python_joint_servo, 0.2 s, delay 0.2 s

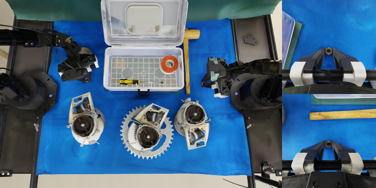R joints -28 -21 75 51 18 -74, 54 -264 14, -2 46 -89, 100 0 -2, 17. L joints 39 0 51 -31 52 133, 73 248 16, -41 -14 -90, -31 95 -1, 17. Camera -156 9 784, 21 0 -98, 0 -100 0
right.servo_j([-0.482, -0.368, 1.307, 0.887, 0.320, -1.290])
right.gripper.move(0.017)
left.servo_j([0.678, 0.009, 0.897, -0.533, 0.907, 2.320])
left.gripper.move(0.017)

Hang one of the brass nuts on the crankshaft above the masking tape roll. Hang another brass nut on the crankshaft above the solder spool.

right.servo_j([-0.484, -0.382, 1.299, 0.793, 0.352, -1.181])
right.gripper.move(0.000)
left.servo_j([0.666, -0.017, 0.888, -0.523, 0.924, 2.302])
left.gripper.move(0.000)
